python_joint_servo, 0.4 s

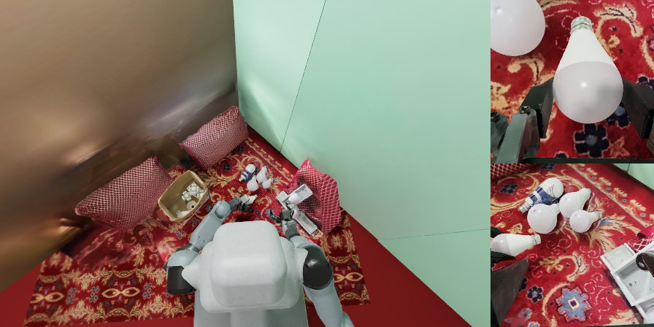R joints -115 72 28 122 13 -14 1, 294 -207 224, 79 14 -60, 17 -99 -2, 101. L joints 61 -70 8 -87 6 31 28, 378 -35 82, 32 -55 -77, -87 -50 0, 54. Camera 42 2 1484, 40 -2 -91, -6 -100 -1
right.servo_j([-2.005, 1.249, 0.485, 2.132, 0.225, -0.241, 0.025])
right.gripper.move(0.101)
left.servo_j([1.072, -1.218, 0.132, -1.510, 0.099, 0.539, 0.494])
left.gripper.move(0.054)

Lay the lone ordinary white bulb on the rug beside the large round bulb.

left.servo_j([1.116, -1.222, 0.029, -1.518, 0.051, 0.560, 0.424])
left.gripper.move(0.014)
